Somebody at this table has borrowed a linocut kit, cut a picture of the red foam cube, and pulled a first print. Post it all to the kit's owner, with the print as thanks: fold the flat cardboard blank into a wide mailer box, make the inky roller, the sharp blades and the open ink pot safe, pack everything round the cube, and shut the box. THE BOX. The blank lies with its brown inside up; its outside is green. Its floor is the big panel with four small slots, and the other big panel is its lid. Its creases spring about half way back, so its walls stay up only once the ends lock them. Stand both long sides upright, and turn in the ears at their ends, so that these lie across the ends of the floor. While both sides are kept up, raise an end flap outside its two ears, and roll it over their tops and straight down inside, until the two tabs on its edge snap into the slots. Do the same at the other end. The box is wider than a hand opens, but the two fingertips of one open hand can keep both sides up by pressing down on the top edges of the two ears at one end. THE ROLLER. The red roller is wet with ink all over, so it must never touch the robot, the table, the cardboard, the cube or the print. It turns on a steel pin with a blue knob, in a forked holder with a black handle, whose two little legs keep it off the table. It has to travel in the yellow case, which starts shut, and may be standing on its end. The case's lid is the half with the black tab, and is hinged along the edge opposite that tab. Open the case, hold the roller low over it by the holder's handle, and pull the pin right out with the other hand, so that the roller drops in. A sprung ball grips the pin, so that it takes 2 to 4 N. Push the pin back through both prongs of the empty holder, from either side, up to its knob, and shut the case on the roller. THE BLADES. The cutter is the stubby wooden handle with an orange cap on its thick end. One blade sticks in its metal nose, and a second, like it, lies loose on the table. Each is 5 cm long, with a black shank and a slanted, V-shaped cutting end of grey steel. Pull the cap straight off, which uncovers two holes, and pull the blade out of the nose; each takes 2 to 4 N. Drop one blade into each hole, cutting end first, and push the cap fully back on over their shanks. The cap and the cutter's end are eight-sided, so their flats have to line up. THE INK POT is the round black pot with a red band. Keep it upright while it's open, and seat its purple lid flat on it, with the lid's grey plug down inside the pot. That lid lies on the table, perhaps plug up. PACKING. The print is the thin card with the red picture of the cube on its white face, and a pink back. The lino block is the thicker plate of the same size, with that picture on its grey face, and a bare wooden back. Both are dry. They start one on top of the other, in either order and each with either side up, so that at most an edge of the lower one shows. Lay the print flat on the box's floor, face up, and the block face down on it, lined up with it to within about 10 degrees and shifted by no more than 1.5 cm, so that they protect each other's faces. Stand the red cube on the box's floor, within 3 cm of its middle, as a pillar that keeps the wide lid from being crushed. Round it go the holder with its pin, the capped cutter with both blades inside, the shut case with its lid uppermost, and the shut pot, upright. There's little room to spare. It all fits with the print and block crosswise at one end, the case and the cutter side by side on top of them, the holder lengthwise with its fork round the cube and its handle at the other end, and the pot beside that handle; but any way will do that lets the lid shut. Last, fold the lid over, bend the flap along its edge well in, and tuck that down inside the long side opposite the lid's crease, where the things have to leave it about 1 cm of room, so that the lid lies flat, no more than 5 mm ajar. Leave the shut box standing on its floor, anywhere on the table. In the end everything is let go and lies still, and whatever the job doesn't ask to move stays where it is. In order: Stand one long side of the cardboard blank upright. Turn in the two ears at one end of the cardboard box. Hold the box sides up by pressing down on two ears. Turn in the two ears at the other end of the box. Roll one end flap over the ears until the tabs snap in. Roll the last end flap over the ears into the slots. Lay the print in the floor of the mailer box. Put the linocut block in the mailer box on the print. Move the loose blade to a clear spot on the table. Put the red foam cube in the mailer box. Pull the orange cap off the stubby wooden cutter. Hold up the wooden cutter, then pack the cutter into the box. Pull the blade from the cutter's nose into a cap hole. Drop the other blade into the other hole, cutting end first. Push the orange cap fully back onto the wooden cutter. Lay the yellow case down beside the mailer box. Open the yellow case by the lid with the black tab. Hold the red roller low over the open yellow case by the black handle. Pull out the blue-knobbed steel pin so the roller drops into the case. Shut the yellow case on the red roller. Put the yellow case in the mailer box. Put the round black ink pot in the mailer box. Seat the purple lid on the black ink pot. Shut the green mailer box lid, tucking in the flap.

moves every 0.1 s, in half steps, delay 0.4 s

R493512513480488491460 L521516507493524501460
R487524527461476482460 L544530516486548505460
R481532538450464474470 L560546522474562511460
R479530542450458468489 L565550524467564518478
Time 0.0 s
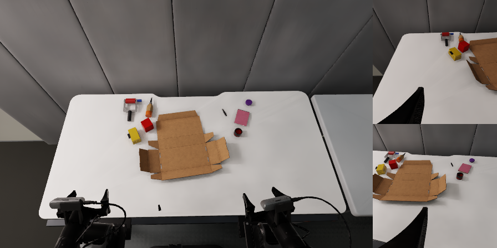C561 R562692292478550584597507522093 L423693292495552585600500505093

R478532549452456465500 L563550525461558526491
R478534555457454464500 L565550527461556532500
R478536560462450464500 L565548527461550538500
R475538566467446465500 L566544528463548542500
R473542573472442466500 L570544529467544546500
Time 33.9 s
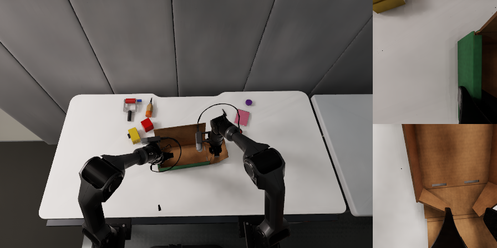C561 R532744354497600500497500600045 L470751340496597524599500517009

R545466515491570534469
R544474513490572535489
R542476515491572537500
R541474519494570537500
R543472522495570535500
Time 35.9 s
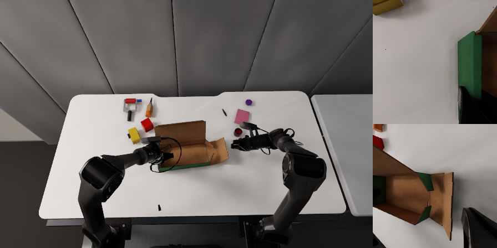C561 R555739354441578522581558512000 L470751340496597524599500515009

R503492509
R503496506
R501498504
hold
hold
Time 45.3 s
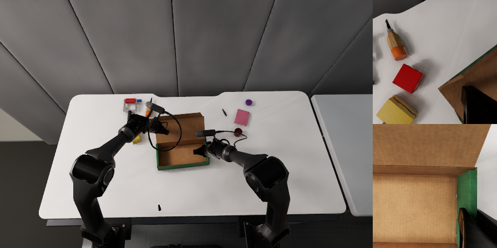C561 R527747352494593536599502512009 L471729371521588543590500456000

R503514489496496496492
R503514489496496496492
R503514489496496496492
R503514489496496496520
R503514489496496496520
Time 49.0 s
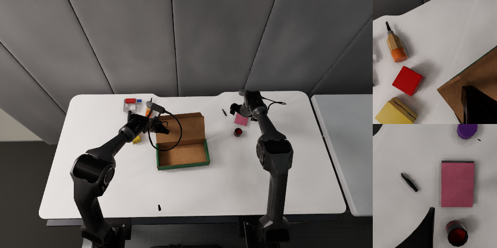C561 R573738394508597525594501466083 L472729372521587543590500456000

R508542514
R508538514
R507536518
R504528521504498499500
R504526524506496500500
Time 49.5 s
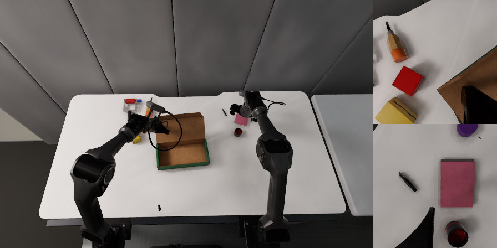C561 R574743394508597523594500466083 L472729372521587543590500456000

R504524521504496499500
R504514516
R503510514
R503508514
R504510516506498500500
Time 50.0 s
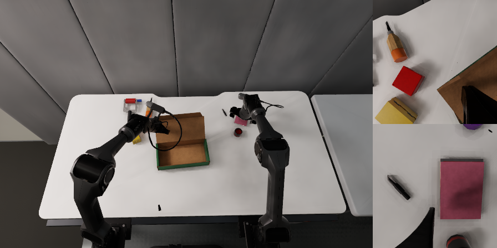C561 R575749396508597522594500466083 L472729372521587543590500456000

R504512516
R504512516
R503510514
R501504513
R500500511
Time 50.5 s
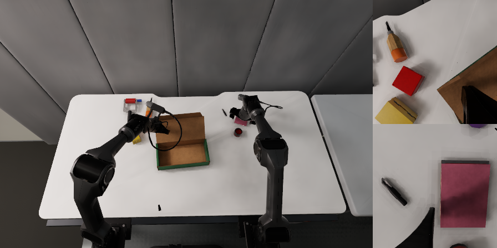C561 R575752396508597522594500467083 L472729372521587543590500456000

R498496510
R498496510
R498496510
R498496510
R500496508
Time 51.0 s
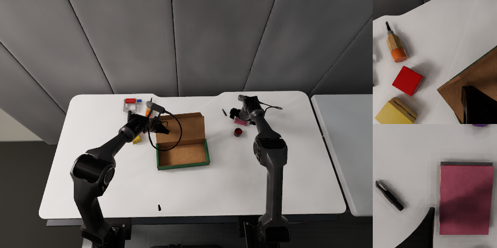C561 R576754397508597522594500467083 L472729372521587543590500456000

R500498506
hold
hold
hold
R500500500500500500495
R500500500500500500495
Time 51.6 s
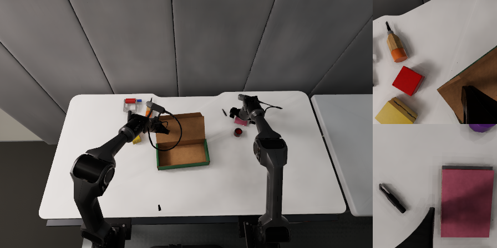C561 R576753398508597524594500467083 L472729372521587543590500456000

R500500500500500500492
R500500500500500500492
R500500500500500500492
R500500500500500500492
R500500500500500500492
R500500500500500500492
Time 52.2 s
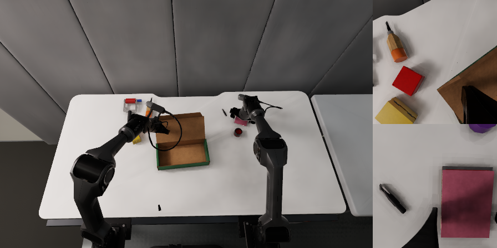C561 R576753398508597524594500467073 L472729372521587543590500456000

R500500500500500500492
R500500500500500500492
R500500500500500500495
R500500500500500500506
hold
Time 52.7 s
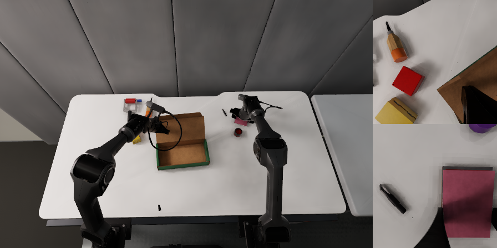C561 R576753398508597524594501467063 L472729372521587543590500456000

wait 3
R492458491
R483416483
R453406457
R423416432
R407446421
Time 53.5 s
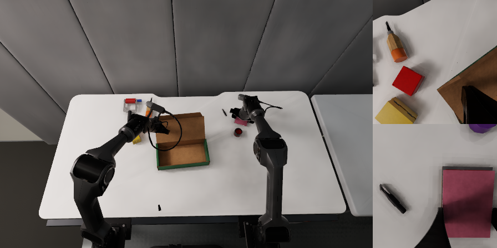C561 R576753398508597525594501467063 L472729372521587543590500456000

R409466424
R436476445
R457480461
R479488478
R492492489
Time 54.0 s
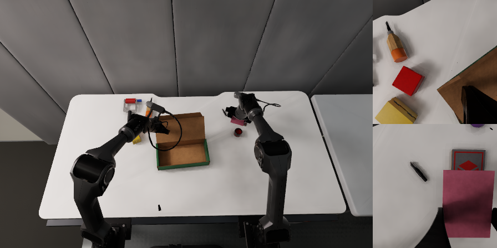C561 R563737388507597524595501468063 L472729372521587543590500456000

R497496494
R499496496
R499496496
R499496496
R499496496
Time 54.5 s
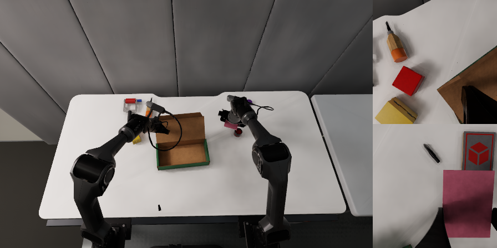C561 R558735383507597524595501468063 L472729372521587543590500456000

R499498496
hold
hold
hold
hold
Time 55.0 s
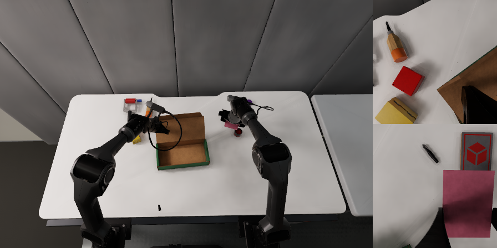C561 R558735383508597524594500467063 L472729372521587543590500456000

R465476478498514524500 L497492491490480487500
R430454454495530547500 L492486483479462473500
R401436438490542565500 L491478476471446461540
R388428430487546573500 L491470473468442456540
R387430426482544573500 L499466473468442456540
R387430423476542573500 L503466475467442454540
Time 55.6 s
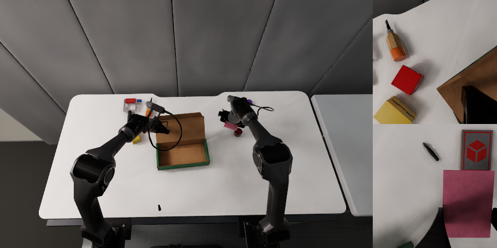C561 R554732380502597524592508462063 L471729371522588541592494462000

R381428429473540573500 L509464475464444454540
R377426433469538574500 L513462479463446453526
R368428450465534573500 L516460482463448453509
R363430465462530573500 L519456485463448453500
R359432481459526573500 L520456486461448451500
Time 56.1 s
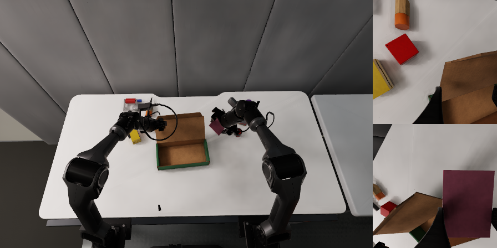C561 R532717366462590521562542434063 L472722367533588534593463507077

R356432489458524571500 L520454486461450451500
R369440496458518566500 L520454486458454451500
R380444499459514559500 L523454486456456451500
R412456501468510545500 L523454486453458451500
R435466499477506534500 L524454485453458451500
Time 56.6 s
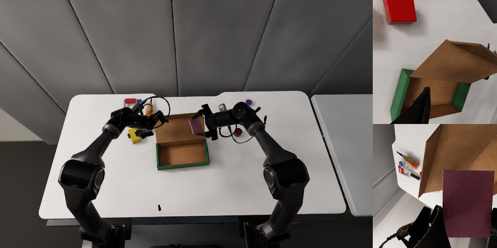C561 R505703361428567516521544413063 L476714365549583526566445550086

R462480498487502521500 L524454485450460451500
R480488500493500513500 L523454483449464450500
R490492501496498507500 L522454482446466450500
R493494501497498506500 L522456482444468451500
R493496501497498506500 L519472485460480467500
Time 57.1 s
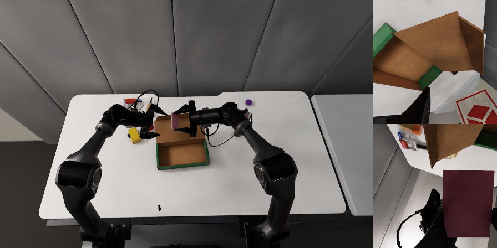C561 R487695361413548513503530405063 L480705365567571522526450583086

R494496500497498506500 L512488486476492481500
R496496499 L506500489490498493500
R497496497 L504504490493500496500
L504506490494502497500
L503504492
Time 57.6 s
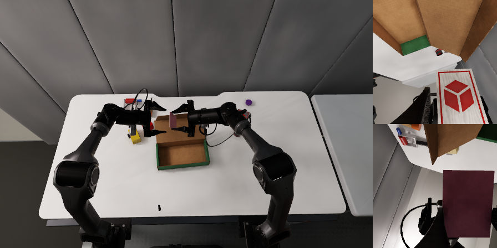C561 R487695361412546513502529404063 L482696364580557519497472596086

L503504492
L502504493
L500504497
hold
hold
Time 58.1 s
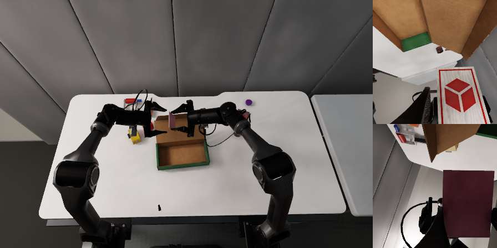C561 R486694361411545512502529404063 L483696363581556517497474597086

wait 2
L514508503
L524514507
L528518509
L530516510
L522510509
L518506510506498500500
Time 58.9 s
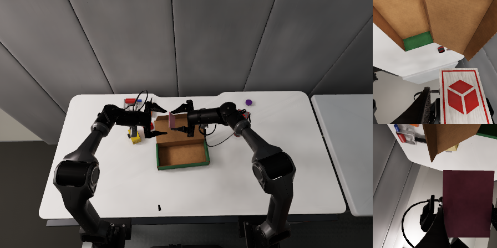C561 R486694361411545512502529404063 L484698363581556516497476597086

L518506510506498500500
L520508509506498500500
L518510507
L517510506
L517508506
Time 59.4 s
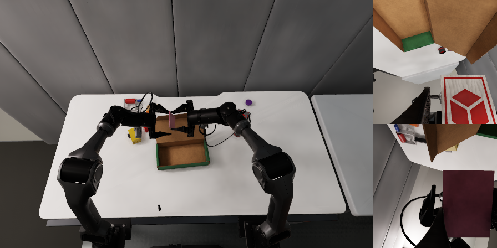C561 R486694361411545512502529404063 L487701364581556516497476597086

L513506504
L508502503
L506500503
L506500503
L504500504
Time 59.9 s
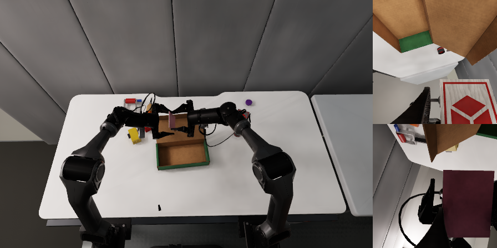C561 R486694361411545512502529404063 L490703365582555517496476597086

L504500504
L504500501
hold
hold
hold
L500498500501500501495
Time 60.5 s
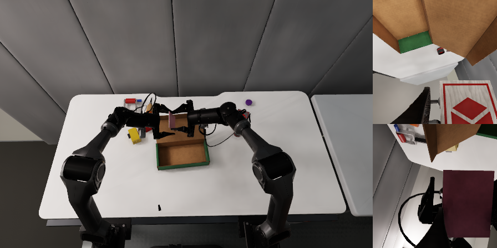C561 R486694361411545512502529404063 L491703365581556517496475597086

L500498500500500500495
L500498500500500500492
L500498500500500500492
L500498500500500500492
L500498500500500500492
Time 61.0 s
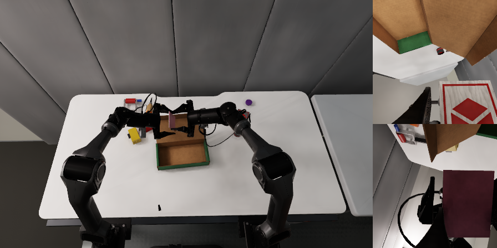C561 R486694361411545512502529404063 L491703365581556518496474597082

L500498500500500500492
L500500500500500500492
L500498500500500500492
L499498501500500500492
L499500501500500500495
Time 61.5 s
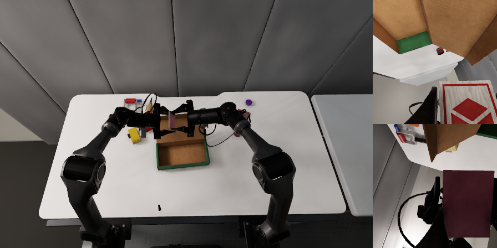C561 R486694361411545512502529404063 L491703365581556518496474597065

L499498501501500501495
L500498500501500501506
hold
hold
hold
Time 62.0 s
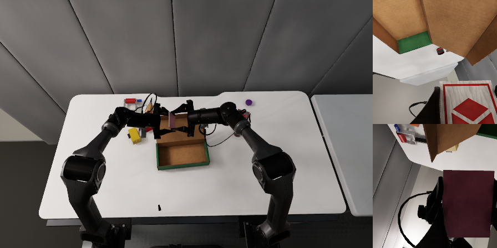C561 R486694361411545512502529404063 L491703365581556518496474597063

R500500500499500499523
R500500500499500499523
R500500500500500500514
hold
hold
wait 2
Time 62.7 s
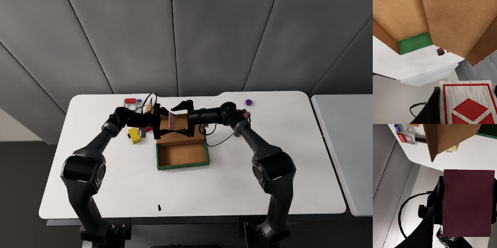C561 R486694361411545512502529404085 L491703365581556518497474597063

R516492499
R530486496
R537482495
R537482495
R531486495
R526490495
R524492496
R524490496
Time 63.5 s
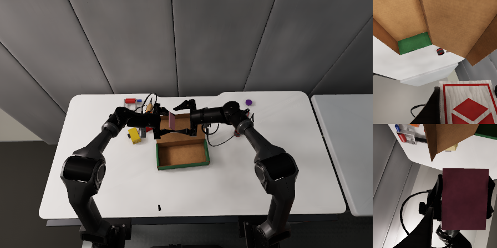C561 R490692360411545511502529404085 L491703365581556518497474596063

R523490495
R523490495
R516494496
R511496497
R509498497
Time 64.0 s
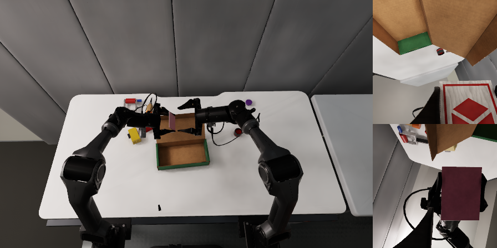C561 R494690360411545511502529404085 L491703365581556518497474596063

R506500497
R507500499
R507498499
R506498497
hold
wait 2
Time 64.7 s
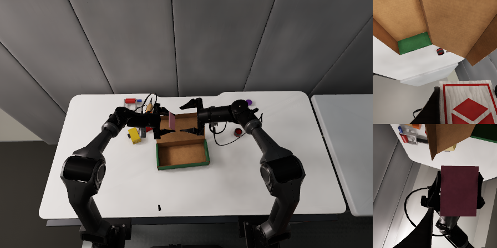C561 R495689360411545511502529404085 L491703365581556518497474596063

hold
L455508502518496519500
L408516503538492539500
L373524504551492556500
L353534506555492566500
L351536505551494570500
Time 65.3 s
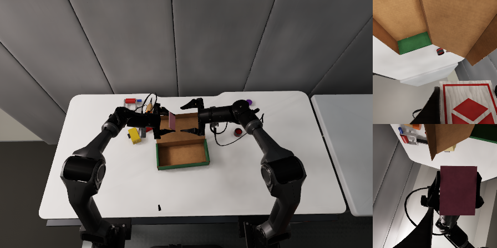C561 R496689359411545511502529404085 L489702365579558521497470595063

L350534503548498573500
L350540509544502577500
L350548514540506578500
L358566529533512583500
L366580537525516584500
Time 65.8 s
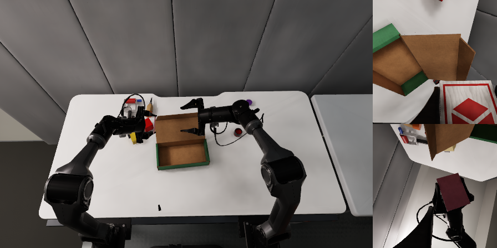C561 R496689359411545511502529404085 L465706366552572546511441580063

L375594549520522584500
L380604552514528584500
L383606552510532582500
L385602553509534581500
L384598556510536579500
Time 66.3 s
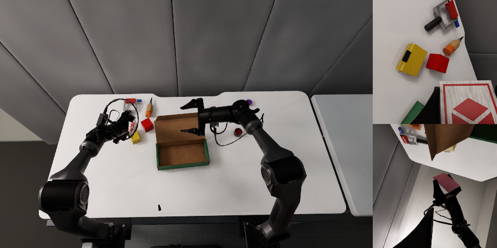C561 R496689359411545511502529404085 L438718372516577562550439562063

L386590560511538578500
L397580555512536569500
L409572549510532560500
L431552538509526544500
L449538527507520533500
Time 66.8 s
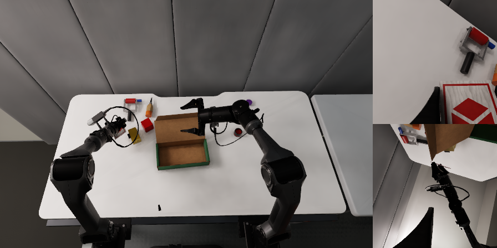C561 R496689359411545511502529404085 L415741382491574566586472543063

L470538515502512520500
L483544508501506513500
L490540501501504507500
L492530500
L493516498
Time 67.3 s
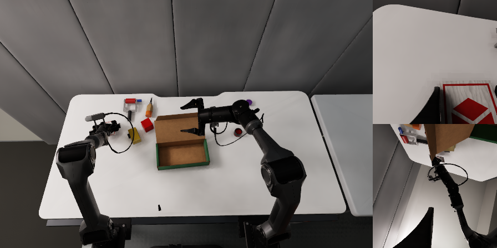C561 R496689359411545511502529404085 L402752389483567572596496527063

L493510498
L493508498
L493508498
L493508498
L493508498
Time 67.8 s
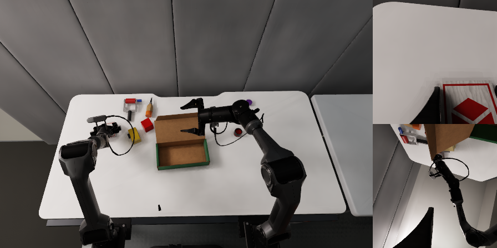C561 R496689359411545511502529404085 L402757390482566573597498525063

L493506498
L496504499
hold
hold
hold
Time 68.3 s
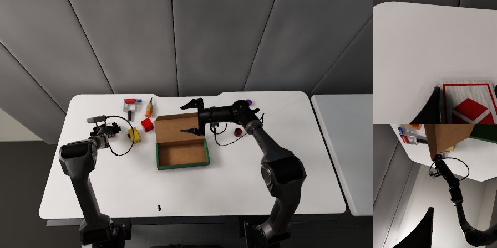C561 R496689359411545511502529404085 L401758390482566573597499525063

L500500500499500499515
L500500500499500499515
L500500500499500499510
hold
hold
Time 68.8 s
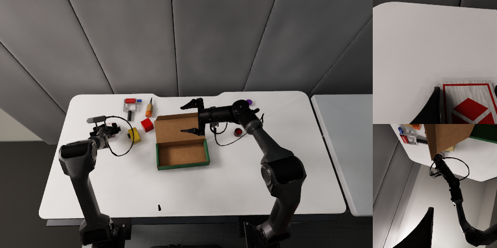C561 R496689359411545511502529404085 L401758390482566573597499525069

hold
hold
L502476493475500494500
L503452489449500485500
L508438473431502483506
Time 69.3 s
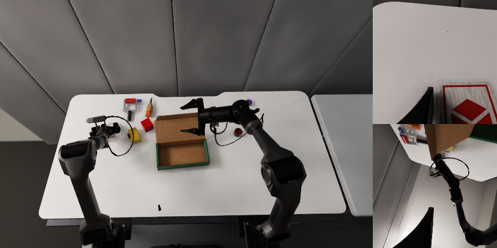C561 R496689359411545511502529404085 L401758390482566573597498525078

L511440456422502483506
L512452441420502486500
L514458434417500486500
L512476449442500489500
L509496463466500494500
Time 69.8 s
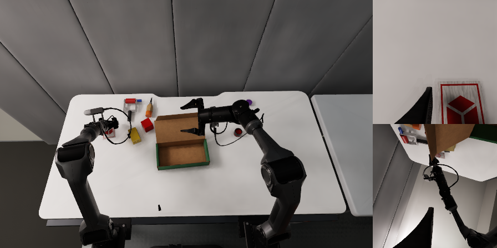C561 R496689359411545511502529404085 L402749387489587549597498524083

L507508482486500497500
L506508492
L504504496
L503504497
L503504497
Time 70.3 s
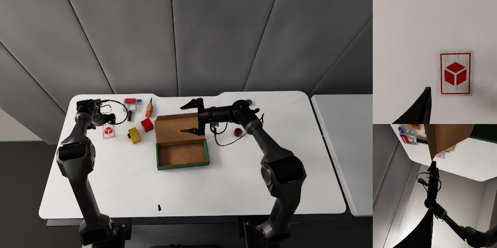C561 R496689359411545511502529404085 L403742379495599516597501525084

L504502499
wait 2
L500526503
L500546506
L500544506
L500544508
L500540508
L500538508
L501534507
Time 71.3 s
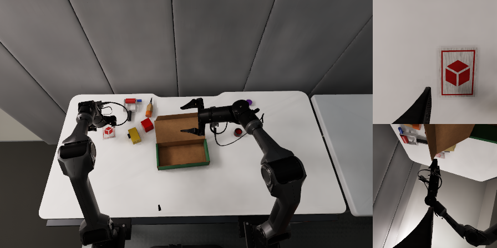C561 R496689359411545511502529404085 L403748379495599514597501525084

L501522504
L501518504
L503518503
L503522503
L503522503
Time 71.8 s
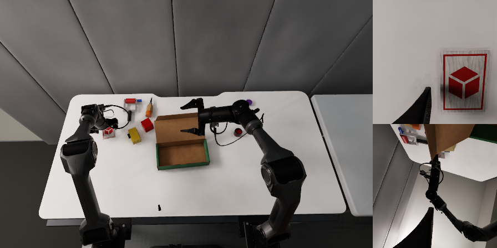C561 R496689359411545511502529404085 L403754380495599514597501525084

L503520503
L503518503
L503512503
L503508503
L503508503
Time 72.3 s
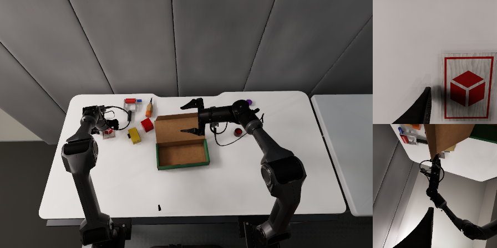C561 R496689359411545511502529404085 L403757380495599514597501525084

L503508503
L504508501
L504508499
L503508497
L503506497
L503506497
